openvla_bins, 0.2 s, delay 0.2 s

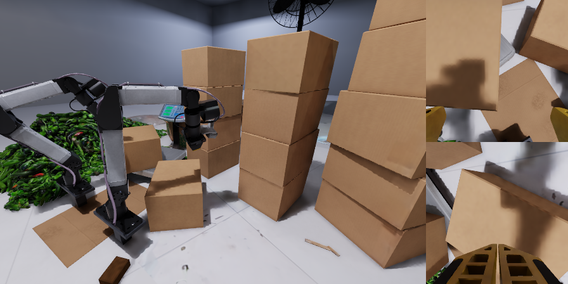R -81 25 754, -3 72 70, 48 62 -62, 0. L -489 -80 866, 49 68 54, 47 31 -83, 94. Camera 615, 0 -93 -36

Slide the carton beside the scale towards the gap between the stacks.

143 147 132 131 138 159 0 154 163 113 132 149 130 255
